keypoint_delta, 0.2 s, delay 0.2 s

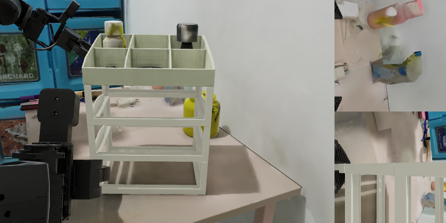R -133 334 512, 0 50 87, 100 -1 1, 8. L -193 238 1019, 79 57 22, 24 3 -97, 108. Camera 374, 1 37 93, 100 -2 0

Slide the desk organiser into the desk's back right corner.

R490499509527502501511502497
